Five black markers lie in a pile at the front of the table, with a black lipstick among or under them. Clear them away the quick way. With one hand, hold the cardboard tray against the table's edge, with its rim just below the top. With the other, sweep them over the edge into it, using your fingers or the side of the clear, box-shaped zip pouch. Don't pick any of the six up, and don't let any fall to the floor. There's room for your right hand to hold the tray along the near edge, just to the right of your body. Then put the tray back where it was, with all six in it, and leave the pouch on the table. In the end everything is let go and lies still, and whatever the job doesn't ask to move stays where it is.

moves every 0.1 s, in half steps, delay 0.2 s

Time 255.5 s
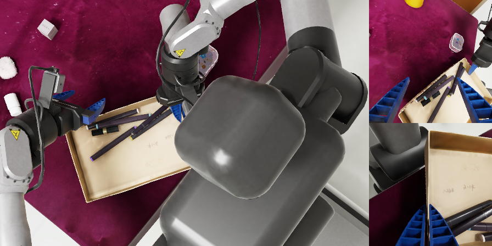C580 R494852310499584445405482474006e550763373 L441822322549571551587462470088e426759225

R468498465498512501495e486522486
R454500458500520500495
R444496443500522503495
R465496464500514503495
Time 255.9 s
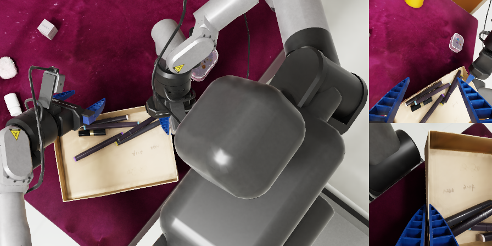C580 R486853301492583446402483487006e546767370 L441822322549571551587462470088e426759225

R468496462500512503495
R454500458501520502495
R444496440497522503495
R465498461498514501495
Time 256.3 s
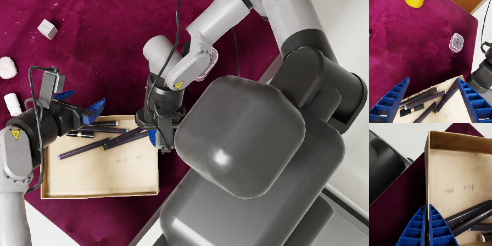C580 R478853293484584448402482501006e540771367 L441822322549571551587462470088e426759225

R466498463500514503495
R454500458501520502495
R448498442498522501495
R466498466498514501495
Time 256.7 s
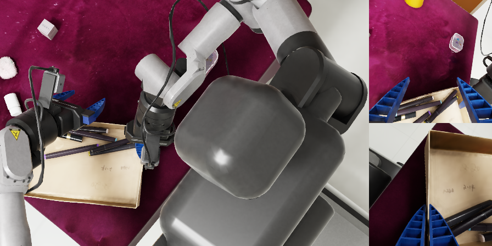C580 R470853285477584450403482515006e535775361 L441822322549571551587462470088e426759225

R472502464498516501495
R460510455501526502495
R466506450498520501495
R470510449498524501495
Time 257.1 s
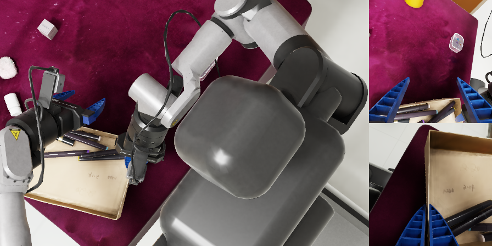C580 R462854277469584455406481530006e530781353 L441822322549571551587462470088e426759225

R464518452501532502495
R481510456497520500495
R486516465499516498495
R478522471501520502495
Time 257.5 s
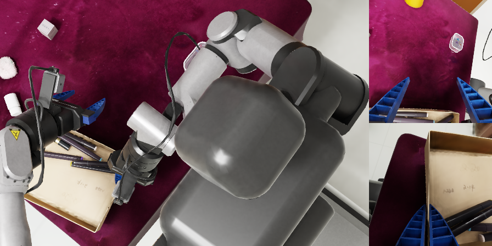C580 R457856267462583460413482545006e528788342 L441822322549571551587462470088e426759225

R484518466500516500495
R493522482500508500495
R495524494
R497524497e492496499
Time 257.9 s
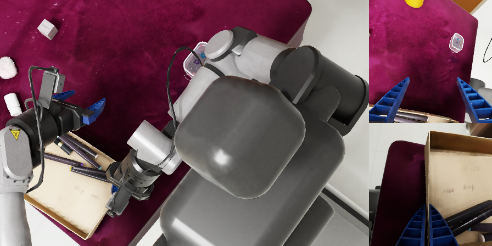C580 R453860262457583465419481555006e527792335 L441822322549571551587462470088e426759225

R497518497500502500495e489494499
R496512498
R496508498
R497506500
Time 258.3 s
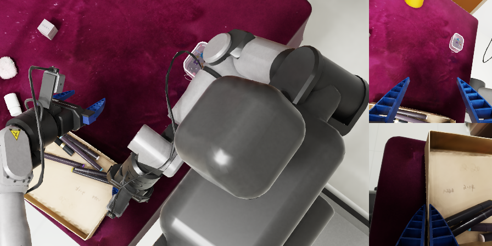C580 R453864262457584466419482556006e526792334 L441822322549571551587462470088e426759225

R498510501
R498512501
R498512501e491494502
R498508501e488492505
